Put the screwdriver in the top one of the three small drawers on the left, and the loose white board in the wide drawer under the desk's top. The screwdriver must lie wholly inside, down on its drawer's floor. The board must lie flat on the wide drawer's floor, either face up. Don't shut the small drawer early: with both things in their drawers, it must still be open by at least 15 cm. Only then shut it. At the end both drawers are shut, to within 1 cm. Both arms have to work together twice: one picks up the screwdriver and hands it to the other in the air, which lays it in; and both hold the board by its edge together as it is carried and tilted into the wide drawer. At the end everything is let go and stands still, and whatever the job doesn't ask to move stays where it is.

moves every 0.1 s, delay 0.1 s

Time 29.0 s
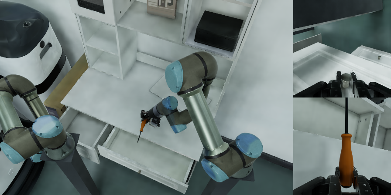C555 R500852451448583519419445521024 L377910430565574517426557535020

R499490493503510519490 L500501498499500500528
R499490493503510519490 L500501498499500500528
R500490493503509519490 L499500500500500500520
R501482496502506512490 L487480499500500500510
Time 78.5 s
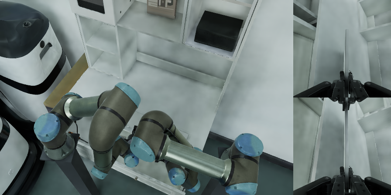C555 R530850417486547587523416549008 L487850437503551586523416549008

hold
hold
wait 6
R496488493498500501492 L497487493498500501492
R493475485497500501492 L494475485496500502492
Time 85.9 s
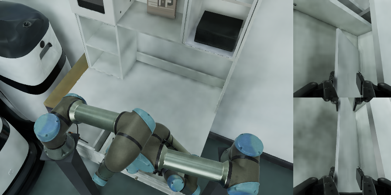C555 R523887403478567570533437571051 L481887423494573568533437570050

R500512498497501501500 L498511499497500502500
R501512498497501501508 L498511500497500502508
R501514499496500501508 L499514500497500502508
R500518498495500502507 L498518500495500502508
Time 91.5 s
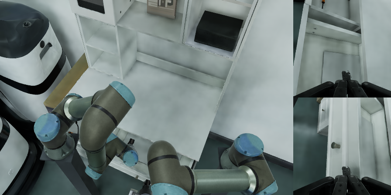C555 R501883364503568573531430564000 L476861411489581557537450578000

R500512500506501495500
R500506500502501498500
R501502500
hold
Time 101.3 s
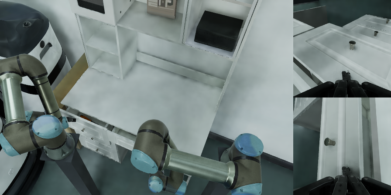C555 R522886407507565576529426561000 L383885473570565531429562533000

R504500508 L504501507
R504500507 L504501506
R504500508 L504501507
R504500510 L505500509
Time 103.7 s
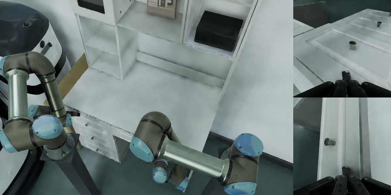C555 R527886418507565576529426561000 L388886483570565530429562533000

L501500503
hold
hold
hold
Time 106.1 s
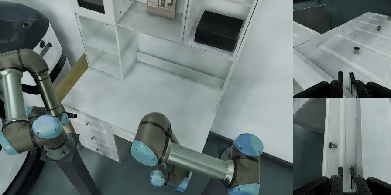C555 R522874408508565576528426561027 L383874472570565530429562533027

R493464485501500500533 L494464486500500500533
R497484493500500500520 L498485494500500500520
R500500500500500500508 L500501499500500499507
hold
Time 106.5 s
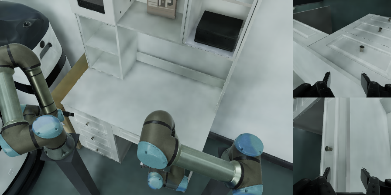C555 R520865405508565576528426560060 L381864469570565530429561534060

hold
hold
hold
hold
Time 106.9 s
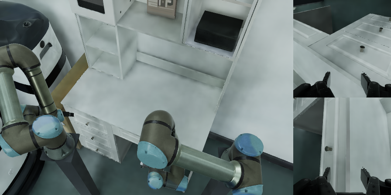C555 R520864405508564576528425560060 L381865469570564530429562534060

hold
hold
hold
hold
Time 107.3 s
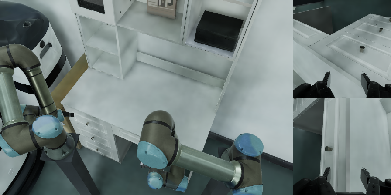C555 R520865405508564576528425560060 L381865469570564530429562534060

hold
hold
hold
hold
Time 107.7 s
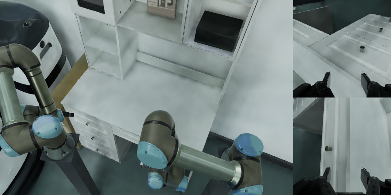C555 R520865405508564576528425560060 L381865469570564530429562534060

hold
hold
hold
hold
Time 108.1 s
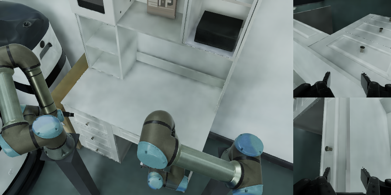C555 R520865405508564576528425560060 L381865469570564530429562534060

done
